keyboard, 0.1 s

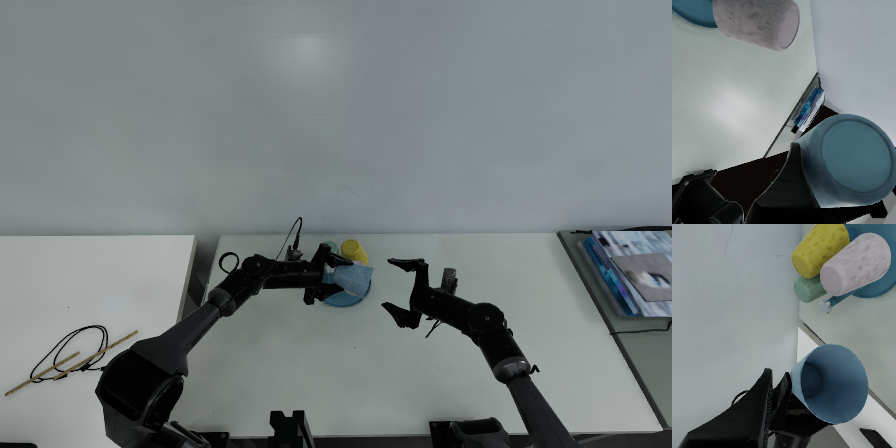R 129 675 389, -67 40 63, -9 80 -59, 100. L 19 682 418, 83 48 30, 28 -81 51, 61. Camera 940, 0 77 64, 100 -1 0

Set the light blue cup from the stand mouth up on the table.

L> k1 q1 l1 x40
